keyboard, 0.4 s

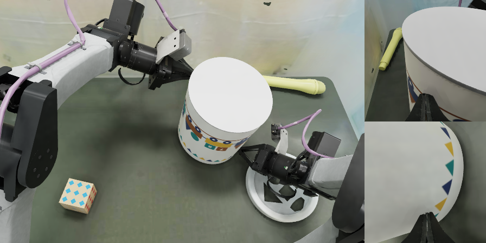R 221 669 319, -65 50 57, 66 75 9, 0. L 71 517 432, 94 35 -1, -1 0 -100, 0. Camera 713, 8 86 51, 100 -10 0

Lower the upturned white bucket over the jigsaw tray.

R> d2 f1 l1
